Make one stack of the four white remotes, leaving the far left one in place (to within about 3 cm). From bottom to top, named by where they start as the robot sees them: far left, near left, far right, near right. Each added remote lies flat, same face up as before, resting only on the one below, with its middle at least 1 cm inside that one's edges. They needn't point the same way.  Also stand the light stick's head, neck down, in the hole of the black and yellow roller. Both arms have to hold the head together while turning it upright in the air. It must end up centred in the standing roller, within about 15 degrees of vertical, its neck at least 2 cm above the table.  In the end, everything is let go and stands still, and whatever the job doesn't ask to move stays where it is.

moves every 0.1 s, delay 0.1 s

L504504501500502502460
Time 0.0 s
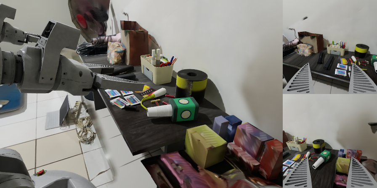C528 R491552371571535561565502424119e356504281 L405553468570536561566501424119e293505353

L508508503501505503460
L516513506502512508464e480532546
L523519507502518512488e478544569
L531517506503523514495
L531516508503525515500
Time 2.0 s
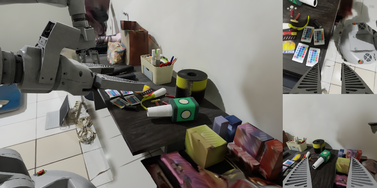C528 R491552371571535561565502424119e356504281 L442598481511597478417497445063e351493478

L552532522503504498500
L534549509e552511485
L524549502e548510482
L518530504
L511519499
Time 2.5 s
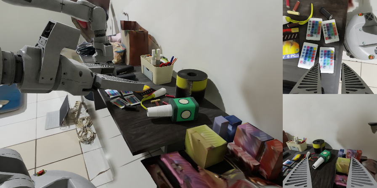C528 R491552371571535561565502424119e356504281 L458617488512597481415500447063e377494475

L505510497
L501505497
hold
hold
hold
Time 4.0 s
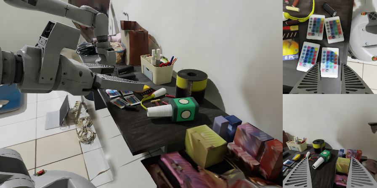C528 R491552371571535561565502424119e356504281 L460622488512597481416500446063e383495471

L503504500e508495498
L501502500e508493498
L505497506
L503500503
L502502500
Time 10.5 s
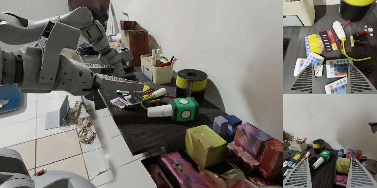C528 R491552371571535561565502424119e356504281 L487619472542588522543502410100e375531448

L504507480500494497500
L502502493500496498500
L500500498
Le498499503
Le498499504
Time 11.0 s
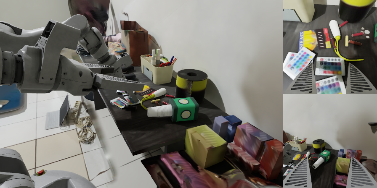C528 R491552371571535561565502424119e356504281 L488621466543587523548499412100e373537440

L499499505
L500499503
L500500502
hold
hold
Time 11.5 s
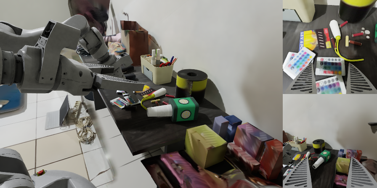C528 R491552371571535561565502424119e356504281 L488621467543587524549500413100e373537441

hold
hold
L500502500
L500504500
L500506500500501500500
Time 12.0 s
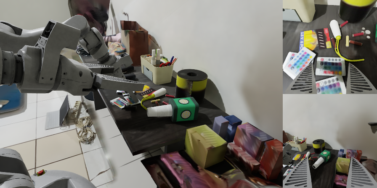C528 R491552371571535561565502424119e356504281 L488621467543587524549500413100e373537441

L500505500
L499504502
L500504501e500495509
L500504500e500494510
L499503507
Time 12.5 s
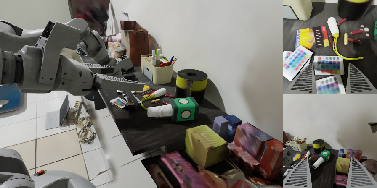C528 R491552371571535561565502424119e356504281 L488624466543587523548500412100e372536443

L500502503
L500502500
L500501499500500500478
L500500500500500500478
L500500500500500500490
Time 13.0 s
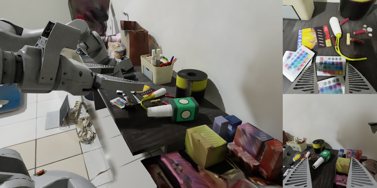C528 R491552371571535561565502424119e356504281 L488624467543587524548500412086e372535445

L500500500500500500493
L500500500500500500493
L500500500500500500493
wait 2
L500498500e501496506
L500495500e501495507
L500493504
L501495502
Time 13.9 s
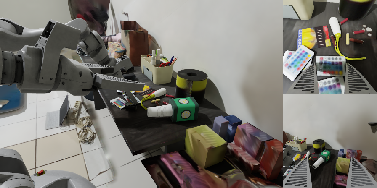C528 R491552371571535561565502424119e356504281 L488623467543587524548500412086e372535446

L500496500
L500494500
L500493499
L500495498
L500498498e501496505
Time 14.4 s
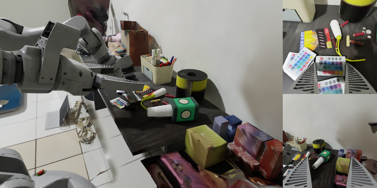C528 R491552371571535561565502424119e356504281 L488621468543587524548501412086e372534446

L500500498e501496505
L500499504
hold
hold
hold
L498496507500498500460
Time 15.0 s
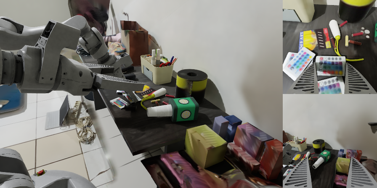C528 R491552371571535561565502424119e356504281 L488621467543587524548500412086e372534447

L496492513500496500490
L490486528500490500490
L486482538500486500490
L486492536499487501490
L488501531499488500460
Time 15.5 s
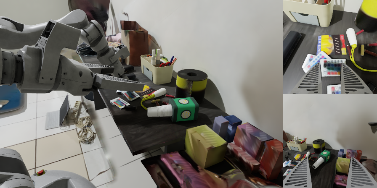C528 R491552371571535561565502424119e356504281 L482615484537587532564501423040e371534447

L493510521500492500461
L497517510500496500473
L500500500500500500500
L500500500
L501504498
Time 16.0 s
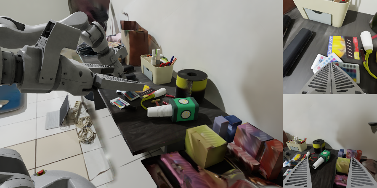C528 R491552371571535561565502424119e356504281 L480617489535587535569501428000e371534448

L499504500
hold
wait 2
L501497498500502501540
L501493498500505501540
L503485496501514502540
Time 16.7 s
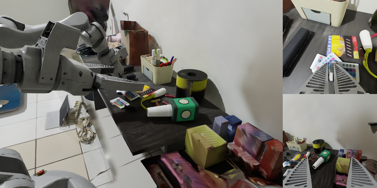C528 R491552371571535561565502424119e356504281 L480618489535587533567501425034e371531451

L505479494502521503531
L505481496503526504521
L505485497503528504509
L502488505504528504500
L503490506504528504500e506444538
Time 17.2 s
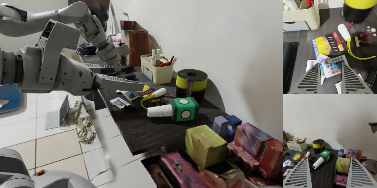C528 R491552371571535561565502424119e356504281 L483613481541590516523506403063e372518463

L506489508504528503500e511443530
L510484513505527502500
L511485507504528502500
L512487502504528502500
L513491501504528502500
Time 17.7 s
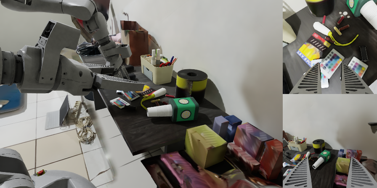C528 R491552371571535561565502424119e356504281 L483614479537593499469511405063e380497472

L513497497503529502500
L513503495502526502500
L512508494502523501500
L509508494501516501500
L506505494500510501500
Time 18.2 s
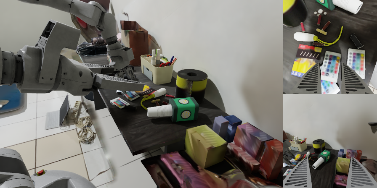C528 R491552371571535561565502424119e356504281 L486618477530595488432512427063e390490469

L505501496500505500500
L504499498
L502499499
L501499499
L501499498
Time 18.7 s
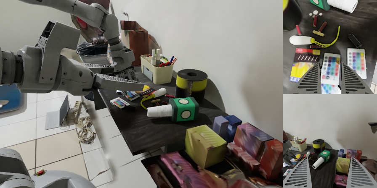C528 R491552371571535561565502424119e356504281 L487618477529595487429512430063e394491466

L501499499
hold
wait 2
L500502500501500500505
L500505500501501500505
L500506500
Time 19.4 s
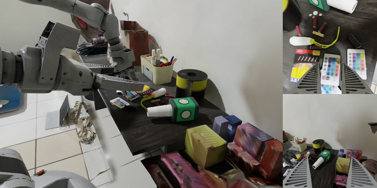C528 R491552371571535561565502424119e356504281 L487619477529595487429513431066e394491466

L500506498
L500507497
L499507497
L499506497
L500506498
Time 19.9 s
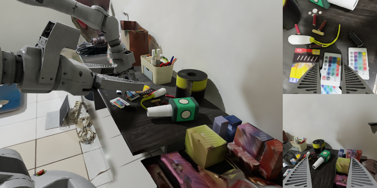C528 R491552371571535561565502424119e356504281 L487621477529595487429513431066e395492465

L500506498
L500505497
L500504497
L500502497500500499474
L499502497500500499474
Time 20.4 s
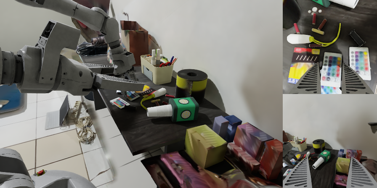C528 R491552371571535561565502424119e356504281 L488622477530595487429513431052e396493464

L498502499499500500488
L498502499499500501490
L499502498500500500490
L499502498500500500490
L499501499
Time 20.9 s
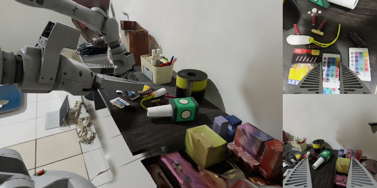C528 R491552371571535561565502424119e356504281 L487622477530594487429513431050e395493464

hold
L499499500
L499497500
L499494500
L500495500
L501494500
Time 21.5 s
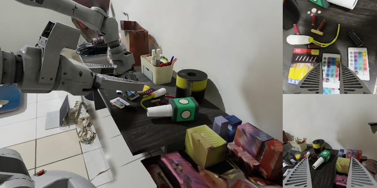C528 R491552371571535561565502424119e356504281 L487621477530595487429513431050e394492465

L501493499
L501492500
L501492500
L501492500
L501494500
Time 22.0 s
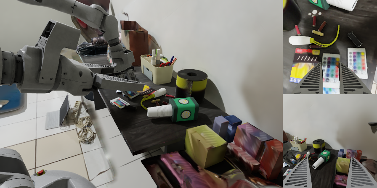C528 R491552371571535561565502424119e356504281 L487619477530595487429513431050e393491466

L502497500
L502498499
L502498498
L502498498
L502498498
L502498499
L501498499
hold
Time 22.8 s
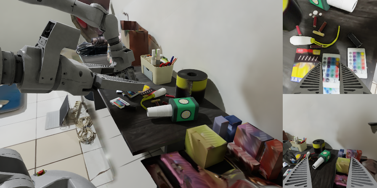C528 R491552371571535561565502424119e356504281 L487618477530595487429513431050e393491467

hold
hold
hold
L499500503499497500490
L498499505498494500490
L495500512496487499490
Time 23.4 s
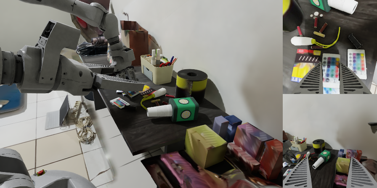C528 R491552371571535561565502424119e356504281 L487617478531594487432512428050e391491468

L492501517495481499490
L487504522494476499490
L487504523492474499490
L485508520493478500490
L487510517495482500490
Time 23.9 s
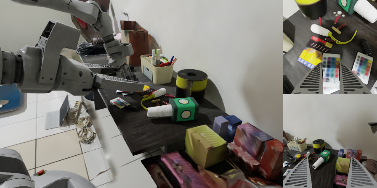C528 R491552371571535561565502424119e356504281 L484616487539591489466504406050e385493471

L490512510497489500490
L493513504499494500490
L496510502
L497508500
L499504500500500500519
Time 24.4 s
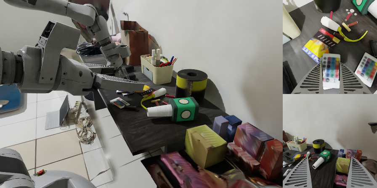C528 R491552371571535561565502424119e356504281 L481620491540591492477501403050e382496472

L500502498500501500519
L500502498500501500514
L500502499
L501499499
L500497499
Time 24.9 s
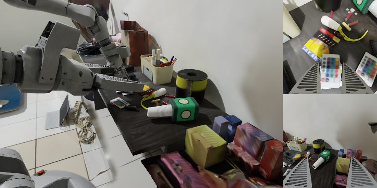C528 R491552371571535561565502424119e356504281 L482620490541591491477501403066e381495472

L498493495500503500500
L496489492500505500500
L492490481500512500500
L490493471499518499500
L490498462499523498500e488504504
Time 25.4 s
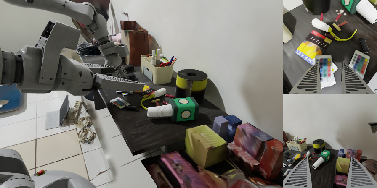C528 R491552371571535561565502424119e356504281 L479617481539591483461500408066e379495474

L488502458499526498500e491507501
L486510455498524498500
L488512462498521498500
L491509474499514499500
L495506484500509500500
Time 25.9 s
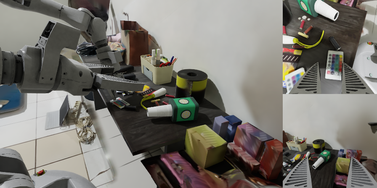C528 R491552371571535561565502424119e356504281 L474620463532589468429500429066e377497474

L498503491500505500500
L500501497
hold
hold
hold
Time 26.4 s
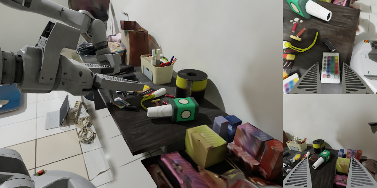C528 R491552371571535561565502424119e356504281 L474620461531589467426500432066e377497473

L500503500
L500505500
L499506498
L499505498
L499505499
L500505500
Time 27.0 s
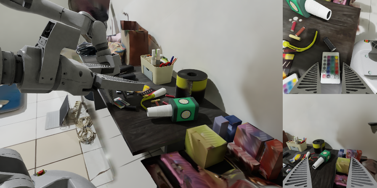C528 R491552371571535561565502424119e356504281 L474622460531589466426500433066e378498473

L500505500
L500505500
L500504500
L500503499
L500502499500500500473
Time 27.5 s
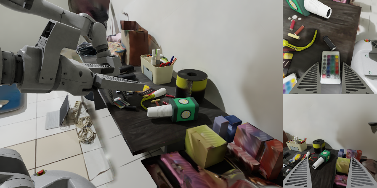C528 R491552371571535561565502424119e356504281 L474624461531589466426500432066e379499472

L500502500500500500473
L500501500500500500488
L499501500500500500491
L499499501500500500491
L498497501500500500491
L497495503
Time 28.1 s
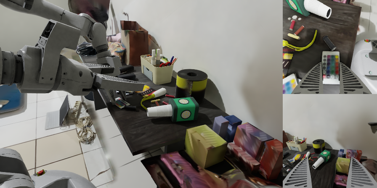C528 R491552371571535561565502424119e356504281 L473624460531589466426500433050e379499472

L498496504
L499495504
L499493504
L499493504
L500493504
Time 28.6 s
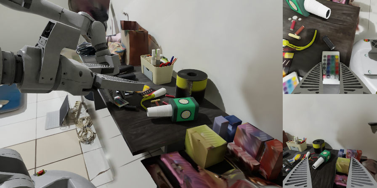C528 R491552371571535561565502424119e356504281 L472622461531589466426500433050e377498473

L500495502
L501496501
L501497501
L501498502
L501498502
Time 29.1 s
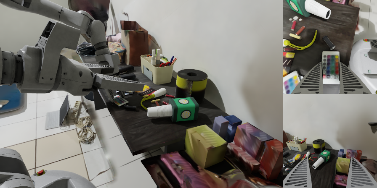C528 R491552371571535561565502424119e356504281 L472621462531589466426500433050e377497474

L501498501
L501498501
hold
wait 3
L501498506500496500490
L503495511500493500490
